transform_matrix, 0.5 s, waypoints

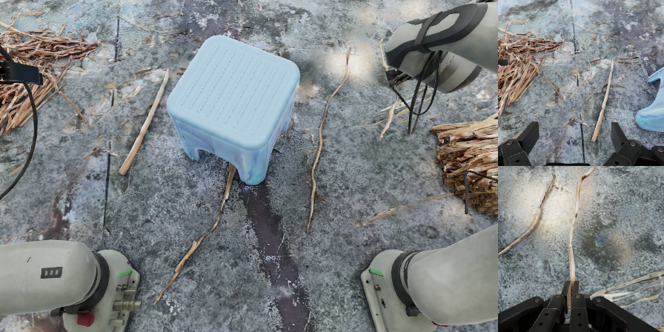R 554 -437 92, 24 5 -97, 20 -98 0, 7. L 350 435 395, 48 0 -88, 0 -100 0, 88. Camera 3 0 877, 34 0 -94, 0 -100 0
right matrix: 0.949 0.201 0.242 0.554 0.194 -0.980 0.051 -0.437 0.248 -0.002 -0.969 0.092; gripper: 0.007
left matrix: 0.878 -0.004 0.478 0.350 -0.004 -1.000 0.000 0.435 0.478 -0.002 -0.878 0.395; gripper: 0.088

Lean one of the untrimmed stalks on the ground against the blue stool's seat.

right matrix: 0.987 -0.119 -0.112 0.598 -0.069 -0.924 0.377 -0.284 -0.148 -0.364 -0.919 0.189; gripper: 0.000
